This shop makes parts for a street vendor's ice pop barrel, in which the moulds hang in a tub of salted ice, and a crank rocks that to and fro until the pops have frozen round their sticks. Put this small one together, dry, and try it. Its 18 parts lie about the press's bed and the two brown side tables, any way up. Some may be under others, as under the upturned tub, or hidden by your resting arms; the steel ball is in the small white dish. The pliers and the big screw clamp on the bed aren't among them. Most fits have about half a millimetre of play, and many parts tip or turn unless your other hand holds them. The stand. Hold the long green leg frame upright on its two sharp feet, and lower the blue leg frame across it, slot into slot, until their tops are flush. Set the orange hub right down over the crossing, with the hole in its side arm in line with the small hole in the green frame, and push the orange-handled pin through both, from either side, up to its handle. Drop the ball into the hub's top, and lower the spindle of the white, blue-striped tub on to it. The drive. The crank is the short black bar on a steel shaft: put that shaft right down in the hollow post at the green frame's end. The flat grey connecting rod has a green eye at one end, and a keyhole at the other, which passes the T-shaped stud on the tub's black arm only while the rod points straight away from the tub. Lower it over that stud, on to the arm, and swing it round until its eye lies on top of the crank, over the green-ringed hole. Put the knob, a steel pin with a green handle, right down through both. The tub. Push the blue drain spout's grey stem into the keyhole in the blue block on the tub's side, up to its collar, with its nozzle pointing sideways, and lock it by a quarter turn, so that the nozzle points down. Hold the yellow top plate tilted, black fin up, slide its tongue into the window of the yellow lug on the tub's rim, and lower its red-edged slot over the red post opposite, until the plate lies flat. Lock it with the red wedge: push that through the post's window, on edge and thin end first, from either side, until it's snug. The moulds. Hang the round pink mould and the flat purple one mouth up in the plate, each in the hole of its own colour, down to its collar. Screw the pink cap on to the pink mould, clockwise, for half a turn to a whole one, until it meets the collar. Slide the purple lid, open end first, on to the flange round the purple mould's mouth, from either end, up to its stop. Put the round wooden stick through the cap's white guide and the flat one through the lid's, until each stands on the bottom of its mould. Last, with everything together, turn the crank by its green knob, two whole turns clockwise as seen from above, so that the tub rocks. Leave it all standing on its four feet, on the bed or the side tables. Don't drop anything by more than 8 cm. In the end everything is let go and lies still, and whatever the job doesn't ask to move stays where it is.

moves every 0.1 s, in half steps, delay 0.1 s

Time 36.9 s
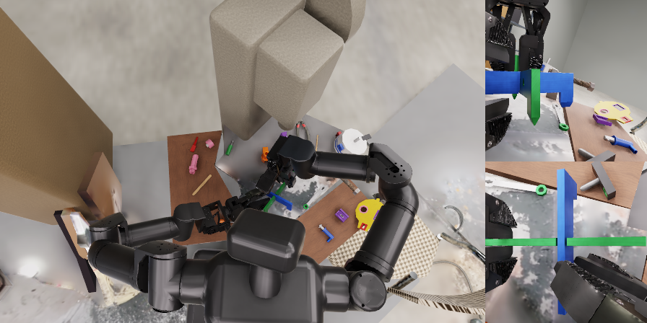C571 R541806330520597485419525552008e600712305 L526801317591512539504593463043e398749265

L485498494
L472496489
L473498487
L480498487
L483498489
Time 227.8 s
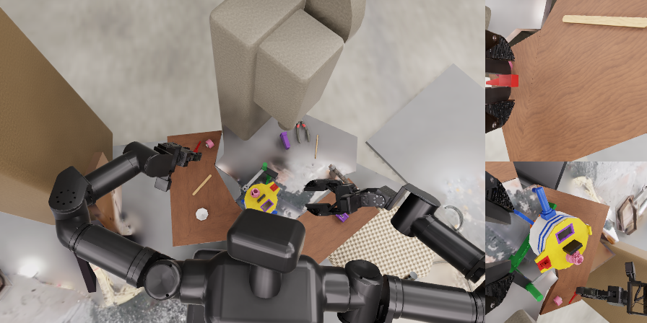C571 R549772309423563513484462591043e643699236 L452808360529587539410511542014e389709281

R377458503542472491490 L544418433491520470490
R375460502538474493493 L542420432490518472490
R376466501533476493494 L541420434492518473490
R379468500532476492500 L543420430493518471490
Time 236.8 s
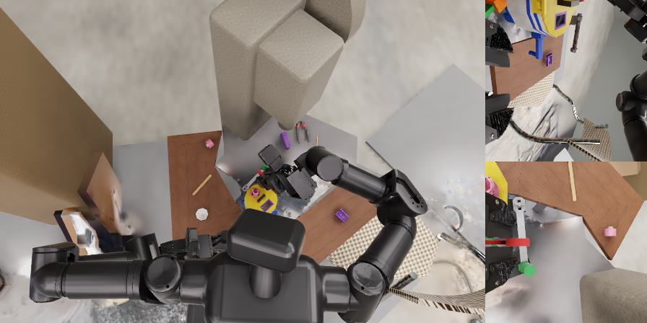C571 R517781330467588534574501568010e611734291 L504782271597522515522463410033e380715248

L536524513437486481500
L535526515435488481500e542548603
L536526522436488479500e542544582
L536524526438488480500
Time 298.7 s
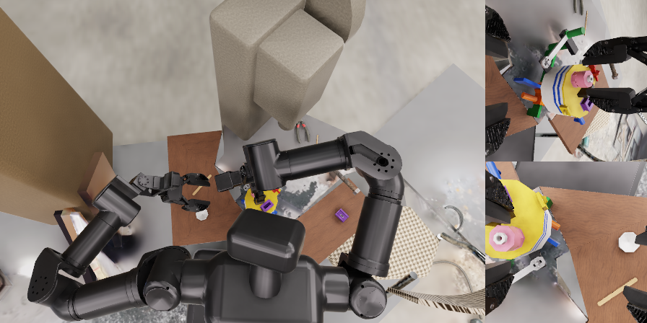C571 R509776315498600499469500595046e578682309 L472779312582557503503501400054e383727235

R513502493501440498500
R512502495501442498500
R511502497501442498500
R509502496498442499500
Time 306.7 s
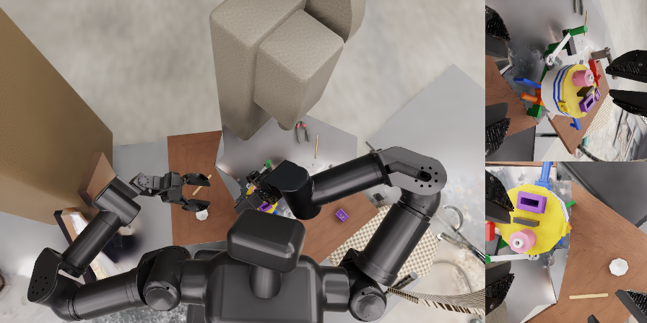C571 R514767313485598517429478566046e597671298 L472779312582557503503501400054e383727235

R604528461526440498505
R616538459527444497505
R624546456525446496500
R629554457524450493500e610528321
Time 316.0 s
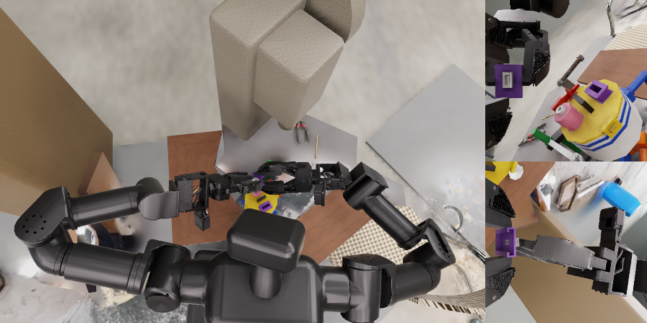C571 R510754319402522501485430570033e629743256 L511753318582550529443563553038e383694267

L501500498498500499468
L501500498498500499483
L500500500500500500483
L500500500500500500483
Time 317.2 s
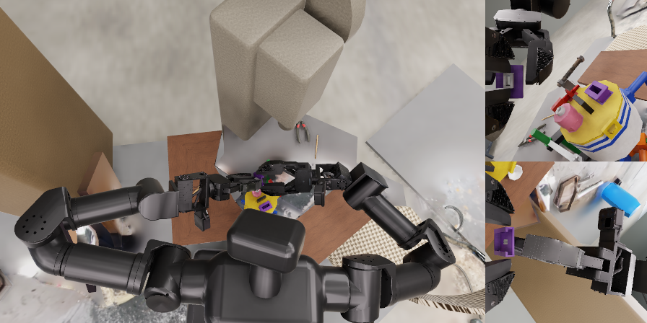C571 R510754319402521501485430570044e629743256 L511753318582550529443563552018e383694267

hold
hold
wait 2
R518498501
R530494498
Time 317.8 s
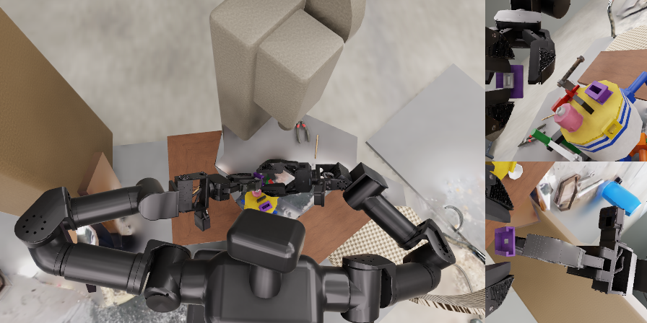C571 R511754319402521502486430570048e630743255 L511753318582550529443563552019e383694267

R531494501
R524496502
R521496503
R520496502
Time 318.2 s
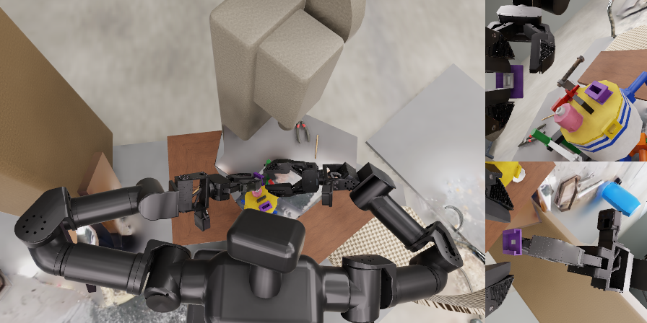C571 R516753319402521502486430570048e632739253 L511753318582550529443563552019e383694267

R517496502
R515498501
R515498501
R515498501
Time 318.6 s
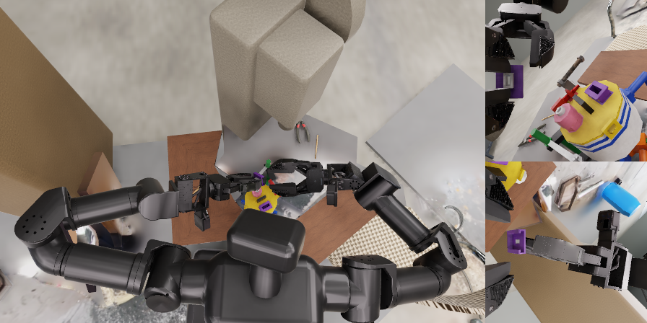C571 R519752319402521502486430570048e633737253 L511753318582550529443563552019e383694267

R511498501
R504500502
hold
hold
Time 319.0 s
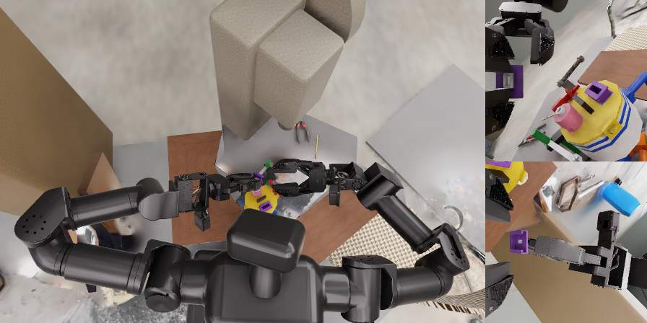C571 R520752319402522502486430570048e635734251 L511753318582550529443563552019e384693268

R542528491478512490500 L497516485482488513490
R584554480458524481500 L493532471462476527490
R602572472449528477505 L496534461455472532490
R598572467446528477505 L497534464457472533490
R600574468447530476506 L497538460457472533490
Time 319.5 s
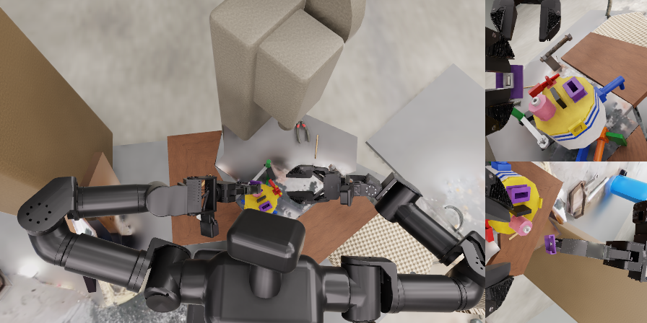C571 R537762316407534510492455589050e641715244 L509759313565571526424561523018e389683275

R601574466447530476500 L496538461455472532490
R601574466446528477500 L496536461455472532490
R601572466446528477500 L498534467458472531490
R562544479468518487500e492452507 L499534465458472531490
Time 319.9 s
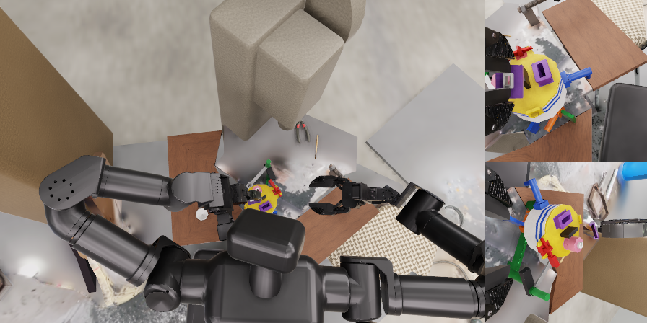C571 R557776310416553512508491599054e642692241 L507767304542590510411543487018e404672289

R521516491491506495500e496480507 L497536464455470532490
L498536467455470532490
L498536467456472531490
L513526484470480522490
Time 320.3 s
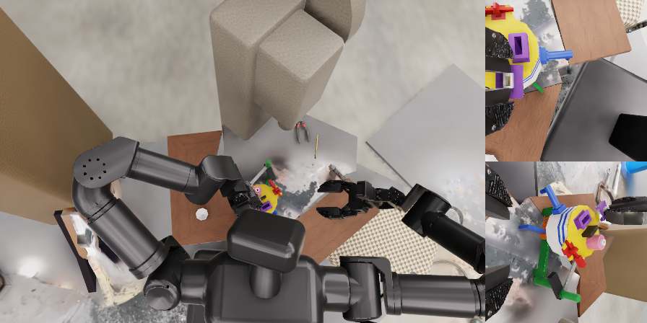C571 R562780308419557511513500599055e641687242 L506775297520597486410512458018e419670301

L529516502482488513490
L521508507493494505490
L507504504
hold
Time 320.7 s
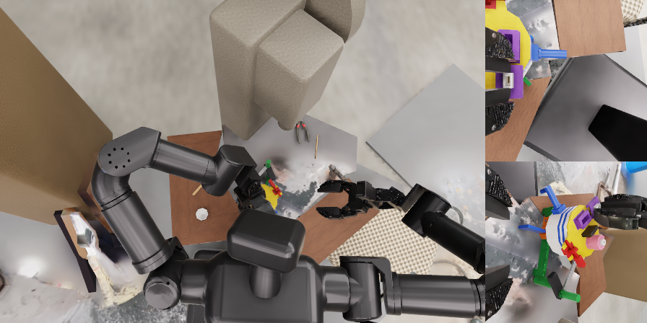C571 R562780308419557511513500599055e641687242 L509777296513596476413499450018e428672307

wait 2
L501500503
L501498503
L501498503502500501490
L501498503
L504498502
L505498503
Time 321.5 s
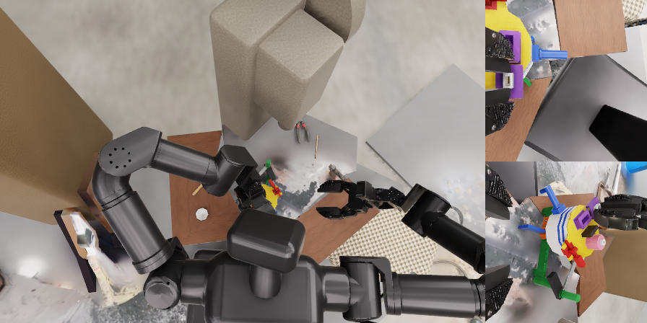C571 R562779308419557511513500599055e641687242 L509777296513596476413499450018e428672307

L506498506
L504498505
L505500503
L506500501
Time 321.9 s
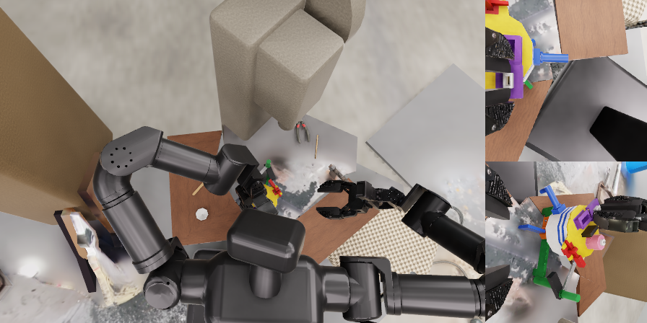C571 R562779308419557511513500599055e641687242 L510777297513596477413500450018e429672307

L508500502
L511500506
L511500506
L511500504
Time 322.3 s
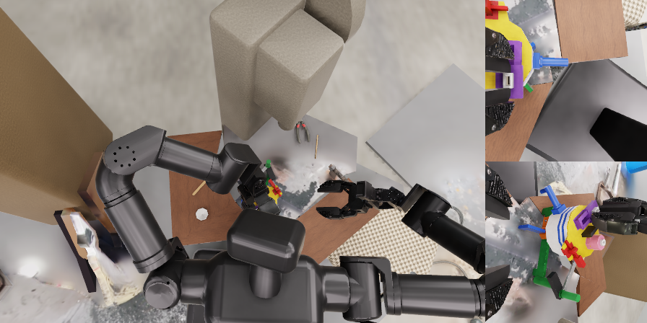C571 R562779308419557511513500599055e641687242 L512777298513596477413500450018e431672308

L510500503
L509500505
L509500505
L508500502
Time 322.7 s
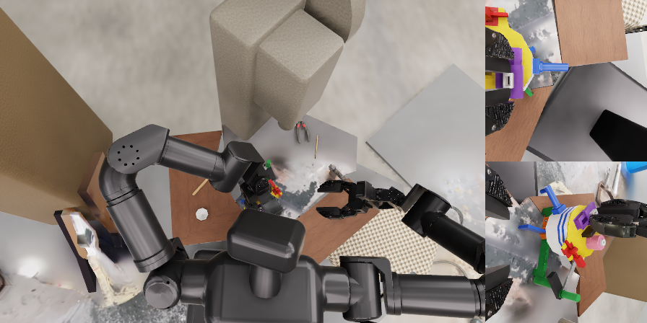C571 R562779308419557511513500599055e641687242 L514777299513596477413499450018e432672308

L510500503
L511500506
L509500505
L508500502
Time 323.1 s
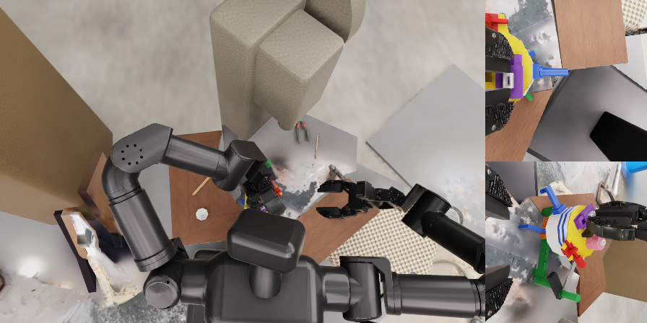C571 R562779308419557511513500599055e641687242 L516777300513596477413499450018e434673309

L510500503
L509500505
L509500505
L511500506
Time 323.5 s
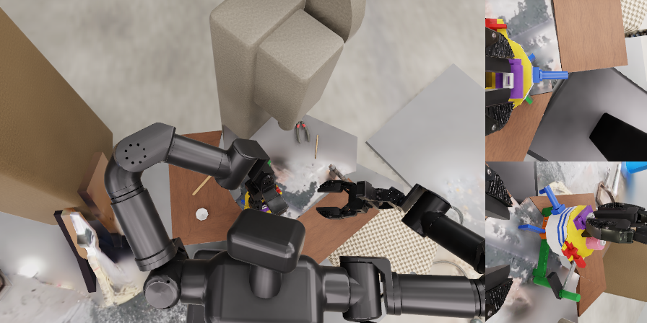C571 R562779308419557511513500599055e641687242 L517777301513596476413499450018e436673310

L509500505
L507500504
L505500503
hold
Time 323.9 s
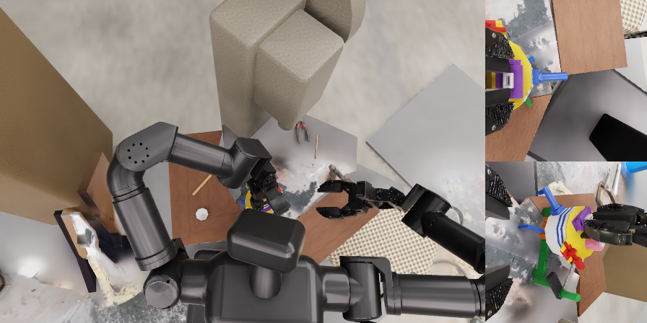C571 R562779308419557511513500599055e641687242 L519777302513596476413499450019e437673310

hold
hold
L504500502498496504490
L505500503494490506490
L505500503496492503490
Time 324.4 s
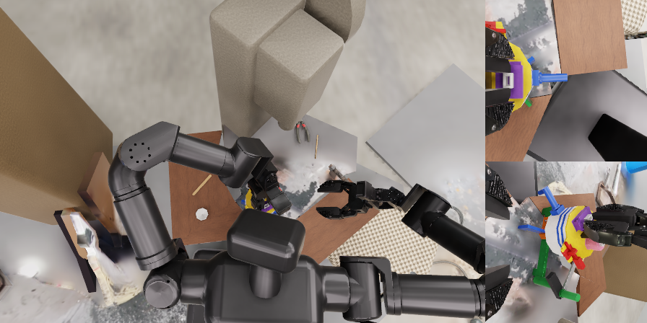C571 R562779308419557511513500599055e641687242 L519777302512596475414497448018e438673311

L506500501
L506500501
L505500503
hold
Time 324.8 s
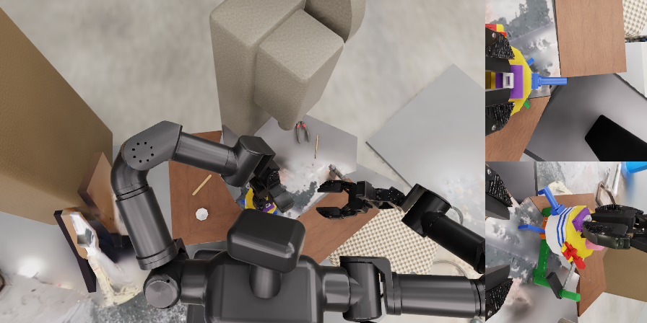C571 R562779308419557511513500599055e641687242 L520777302512596475416496446018e439674311

hold
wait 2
L500500500499502502517
L500500500500502500517
L500500500500500500515
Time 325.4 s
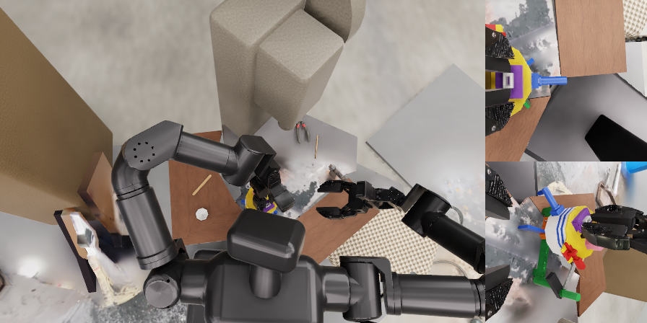C571 R562779308419557511513500599055e641687242 L521777303511596474416496447023e440674311

L500500500500500500507
hold
hold
hold
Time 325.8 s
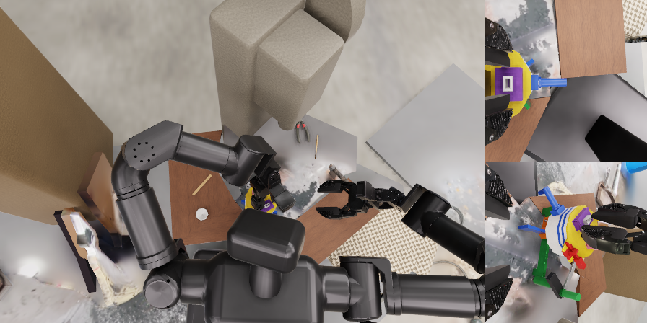C571 R562779308419557511513500599055e641687242 L521777303512596474416496447034e439673311

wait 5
L496468507
L491436516
L467442527511518497500
L436466529521538495500
L402494524524550497500
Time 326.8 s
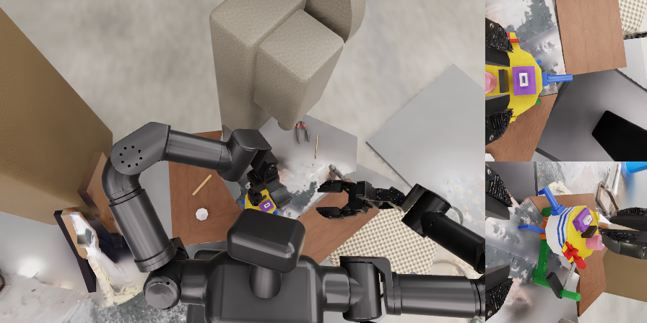C571 R562779308419557511513500599055e641687242 L516768306510597478410499455034e433670307

L391506524524552497500
L385518523523550499500
L385524523522546498500
L386536520520544497500
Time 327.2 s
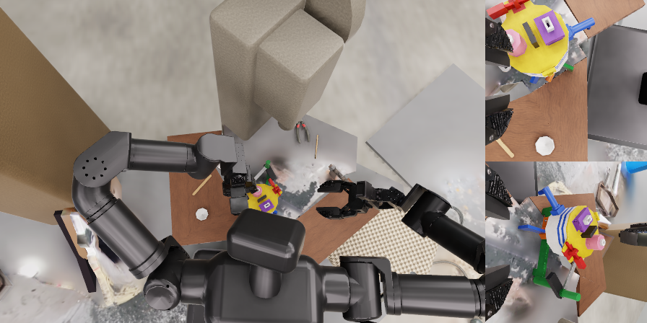C571 R562779308419557511513500599055e641687242 L495770312506600493400506493034e414672299

L391544520520542497500
L399554518517540498500
L405562516517540498500
L411574517517538498500
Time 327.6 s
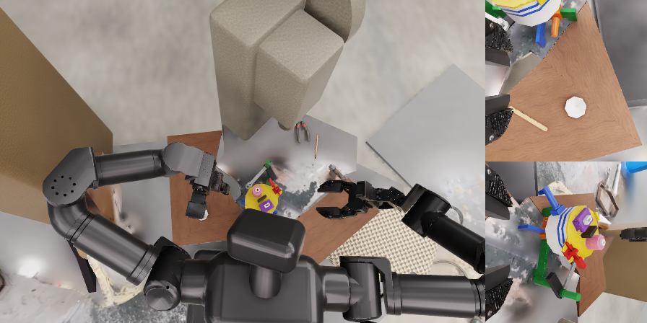C571 R562779308419557511513500599055e641687242 L473779317507600506404506526034e398681288

L417582514515534497500
L426590510513532498500
L434596507513532498500
L443604503513532498500
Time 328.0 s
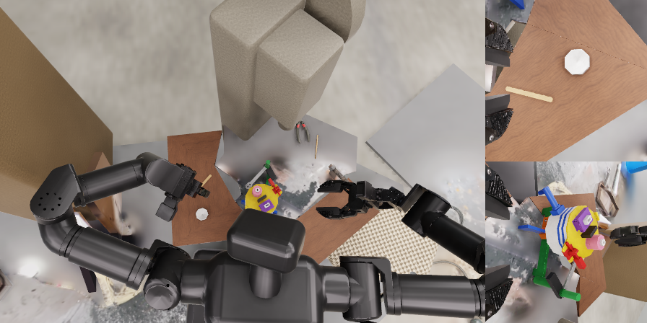C571 R562779308419557511513500599055e641687242 L457795321512598516414502551034e389692279

L450608500510530499500
L472566494504516500500
L489524492
hold
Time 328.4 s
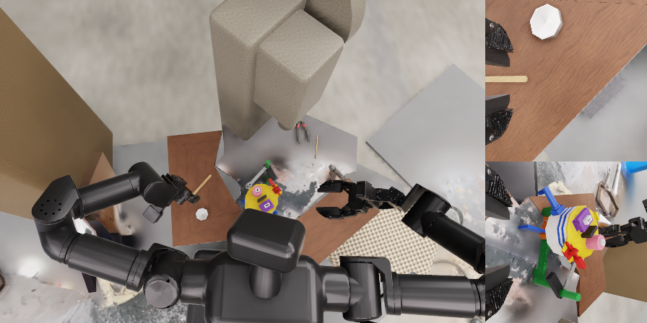C571 R562779308419557511513500599055e641687242 L449811322515597520423498564034e385700274

hold
L504500497
L504500497
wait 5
L503516504498500499489
L506530506497500501489
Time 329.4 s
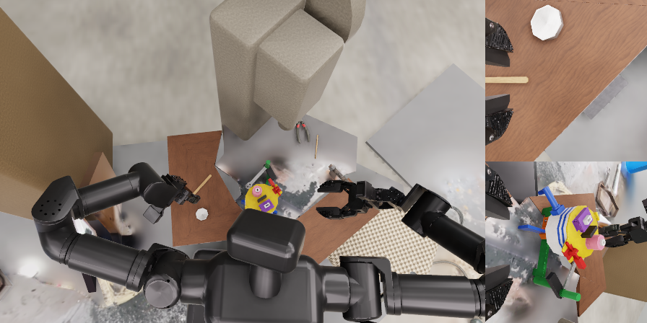C571 R562779308419557511513500599055e641687242 L450812322516597520423499564033e386700275

L503534506499500502491
L503522504
L500518504
L501516507
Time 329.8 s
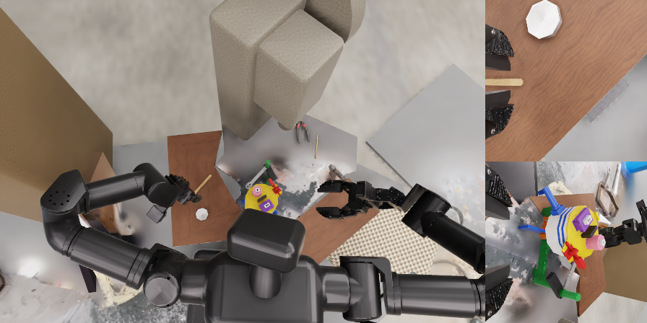C571 R562779308419557511513500599055e641687242 L451817323516597519423499564024e388700279

L500516504
L501514503
L500512504
L500512504
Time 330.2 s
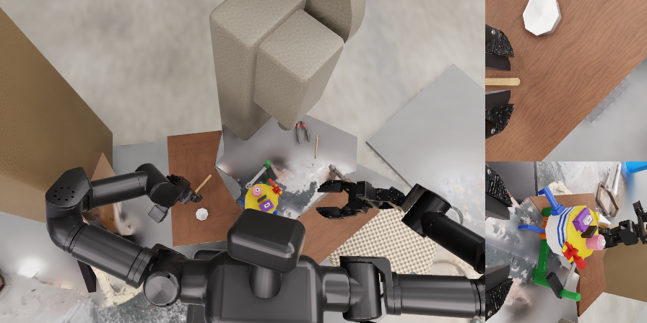C571 R562779308419557511513500599055e641687242 L451820323515597520423499564024e389701281

L500514504
L501510503
L499504502
hold
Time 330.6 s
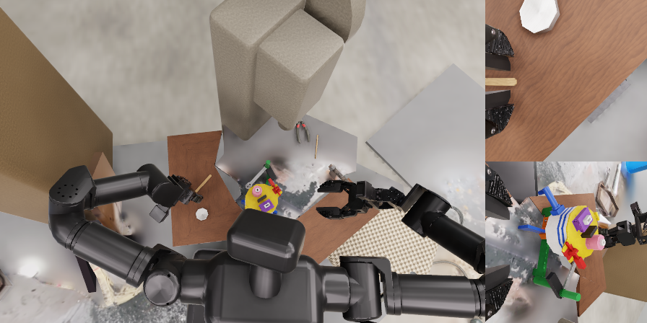C571 R562779308419557511513500599055e641687242 L451822324515597519423499564024e390701283

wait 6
L500502500
L500504500
L500504500
L500504500
L500506500
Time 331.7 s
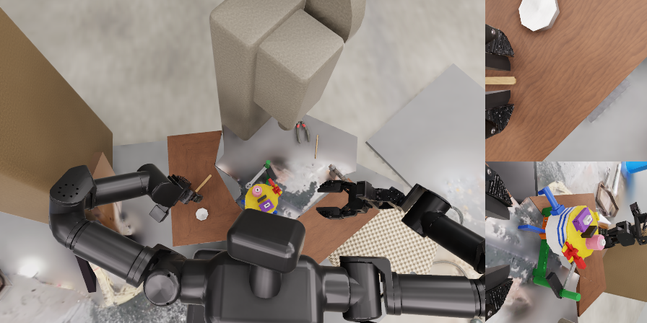C571 R562779308419557511513500599055e641687242 L451822324515597520423499564024e390702283

L500504500499500502495
L499500497499500502495
L500500500
L500500500
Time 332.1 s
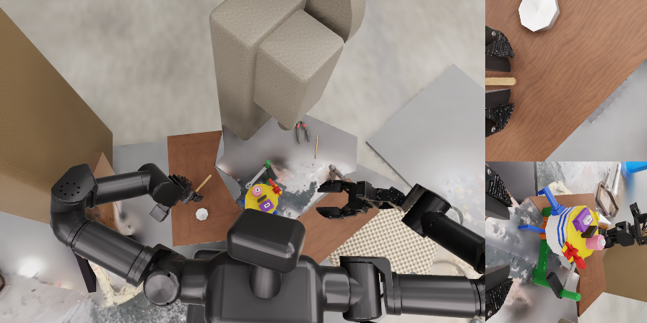C571 R562779308419557511513500599055e641687242 L452822324515597519424499564021e390701284

L498498499
L498496499
hold
hold
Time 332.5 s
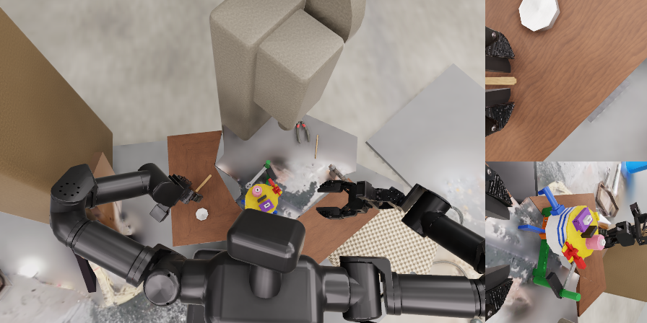C571 R562779308419557511513500599055e641687242 L451822324515597519423499564019e390701284

hold
L498498499
L500498500500500500481
L500498500500500500481
L501500498500500500488
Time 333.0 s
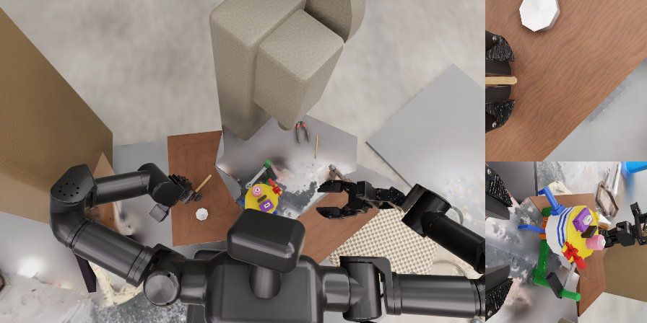C571 R562779308419557511513500599055e641687242 L451822324515597519423499564011e390701283

L500500500500500500493
L500500500500500500493
L500500500500500500493
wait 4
L504466500498498499493
L510430499496498498493
L538404502491492491493
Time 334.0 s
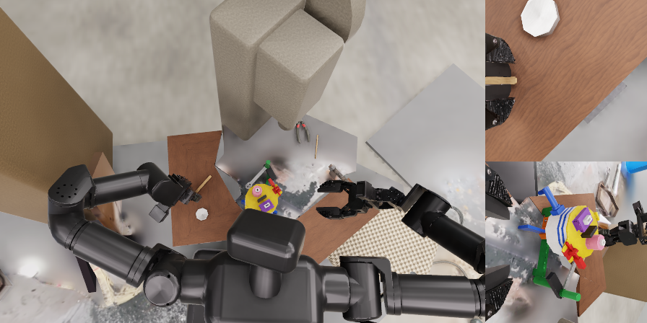C571 R562779308419557511513500599055e641687242 L452818322515597517423500564009e390700283

L562394504484486487492
L572392503482484488492
L573392504479484488493
L576398498477482487493
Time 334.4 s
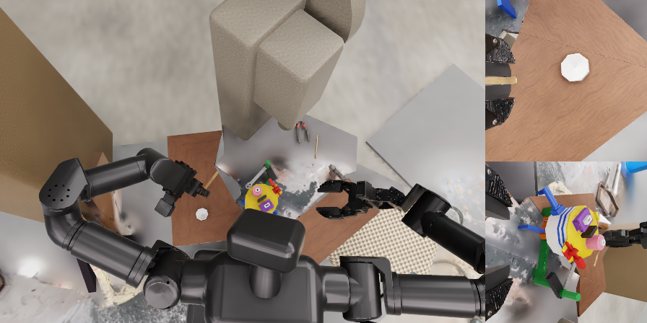C571 R562779308419557511513500599055e641687242 L464798320522597505417515554009e392691284

L578400499476480489493
L581404494472480489493
L582406492469480490493
L585410490466478491493
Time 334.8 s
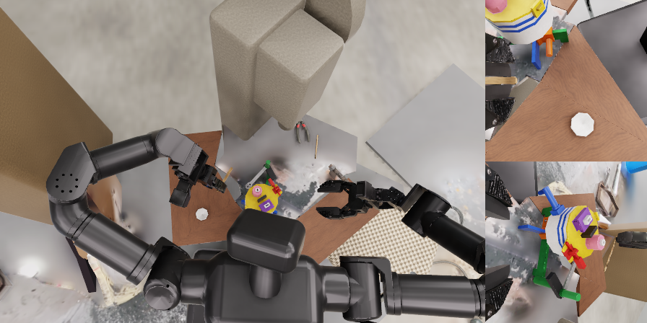C571 R562779308419557511513500599055e641687242 L480778317530595489413532536009e401680291

L588414489464476491493e567444532
L590420486458474493493e576450537
L591426484453474495493
L589436478445474500493
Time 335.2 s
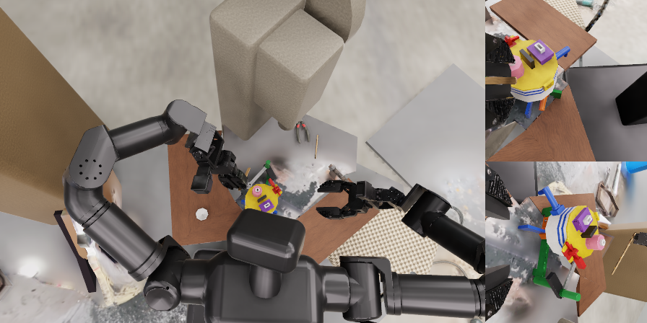C571 R562779308419557511513500599055e641687242 L499760314541586468411545508009e414671298

L589444476440472501493
L575460475436474504493
L563472477435476506493
L545484477433480509495
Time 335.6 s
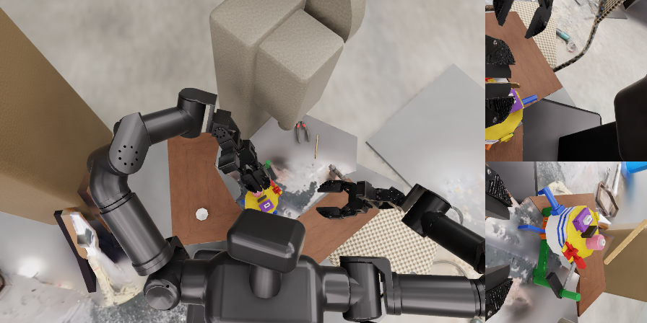C571 R562779308419557511513500599055e641687242 L516748308549566443413540471003e428671306

L532490479434484512500
L512496482433488514500
L500500500500500500500
L500500500500500500500
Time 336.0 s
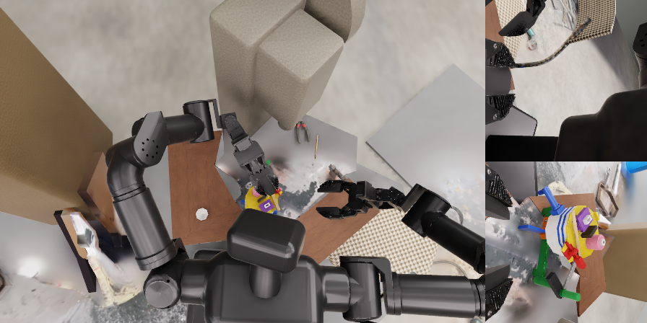C571 R562779308419557511513500599055e641687242 L521746305551543426415518451000e434678311

L501484498490500501500
L502504496489498503500
hold
hold
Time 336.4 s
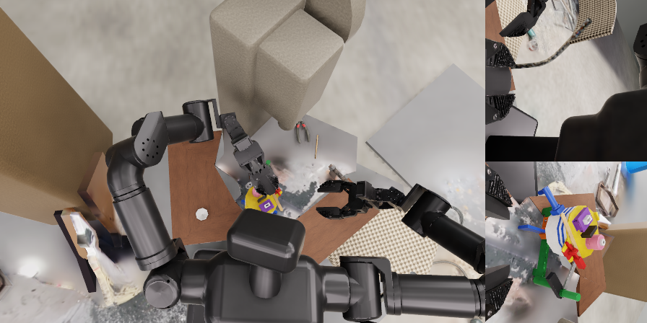C571 R562779308419557511513500599055e641688242 L522745305552542425415517451000e432677310

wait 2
R489502496525492505494 L461526504499476506515
R477504492550484509494 L424554510496452511515
R473508487556482515489 L394568515494440515529
R474508490558482516491 L397566512497440514522
R475508491559482514487 L399564513497440514530
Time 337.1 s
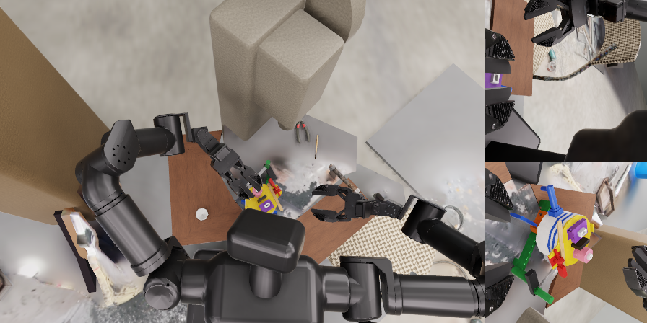C571 R557780306414547519502465594047e642695241 L507756307570545445435510425021e416676301

R477506492559482514491 L399564513495440513521e388512400
R476506494559482514487 L399564513495440513523e396518390
R476506494559482514491 L402562512498438512515
R475504495559484514488 L402562512498440512509
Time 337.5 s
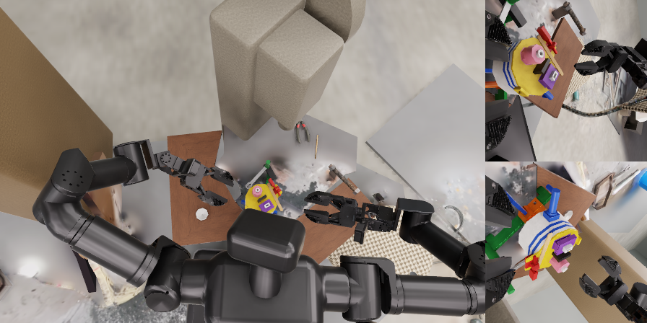C571 R552781303407528523495429570034e643710240 L487770310582552477472502404049e396677283

R476502498559484514492 L400562511496440511500
R474500497559482514493 L442536507498464508500
R474500497560482515500 L480512498498488504500
R473500499560482515500 Le496504491
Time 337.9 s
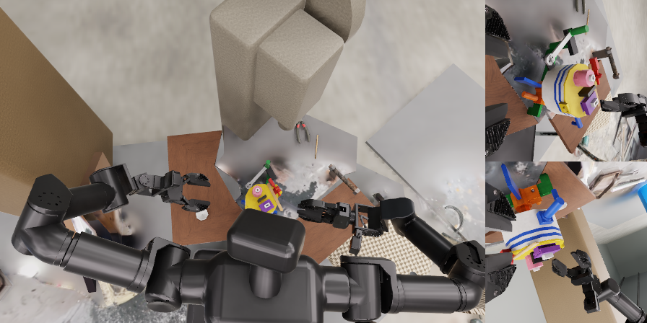C571 R546783300402510517496405532025e641722242 L472779312582558502503499400055e389676270

R472502496561482513500 Le495506493
R484500500535492508500
R493496505509500505500e494516494
Re497510494
